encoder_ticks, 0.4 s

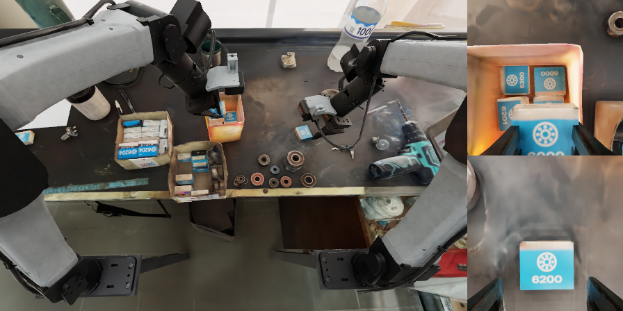R joints -1 120 85 -60 -24 -106, 365 -247 40, -8 41 -91, 97 24 2, 62. L joints -30 119 102 -56 20 52, 374 25 125, 6 -43 -90, -100 -9 -2, 37. Camera 52 -2 548, 41 -3 -91, -2 -100 2
2040,3412,3010,1363,1777,842,62,1703,3402,3203,1412,2272,2636,37

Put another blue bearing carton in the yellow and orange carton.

2058,3427,2987,1406,1774,861,62,1708,3405,3178,1419,2272,2642,33
